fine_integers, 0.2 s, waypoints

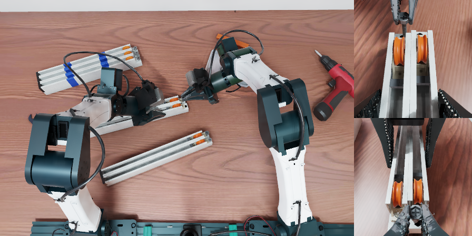R 397 17 58, -24 88 -41, 96 27 1, 11. L 367 99 44, 20 -74 -64, -96 -26 0, 42. Camera 21 10 900, 34 4 -94, 1 -100 -4
39716,1689,5792,-12589,-16772,-8239,1108,36684,9886,4387,19482,-14867,9137,4193

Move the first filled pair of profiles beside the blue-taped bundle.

40104,1950,6294,-12279,-16903,-8615,0,36685,9886,4387,19482,-14868,9138,0
